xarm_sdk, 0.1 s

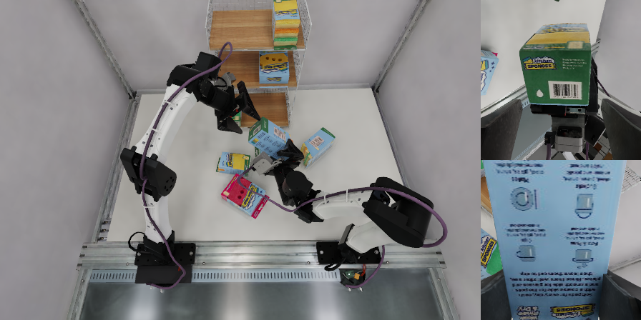R 299 -90 202, 97 24 4, 12 -62 78, 68. L 335 18 295, 9 -71 -70, 7 -70 71, 77. Camera -158 15 939, 49 3 -87, 0 -100 -4
right.set_servo_cartesian([299.3, -89.6, 202.2, 87.2, -39.1, 105.7])
right.set_gripper_position(668)
left.set_servo_cartesian([335.1, 18.2, 295.0, 134.4, -0.6, 6.6])
left.set_gripper_position(764)

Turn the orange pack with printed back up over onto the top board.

right.set_servo_cartesian([296.1, -89.9, 210.9, 84.1, -40.7, 107.1])
right.set_gripper_position(273)
left.set_servo_cartesian([317.7, 11.2, 298.5, 133.0, 4.3, 4.5])
left.set_gripper_position(767)
